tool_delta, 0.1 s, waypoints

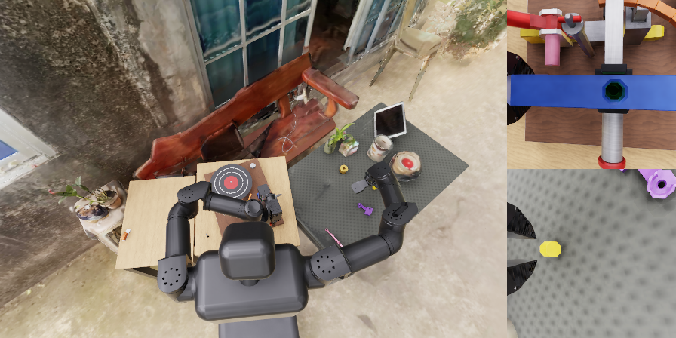R 639 1239 590, 43 88 18, -38 0 93, 22. L 58 1221 379, -1 100 -1, 95 1 32, 10. Camera 1300, -2 87 49, 100 2 0

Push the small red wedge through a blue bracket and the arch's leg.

R500500500500500500499 L503500501500500499493
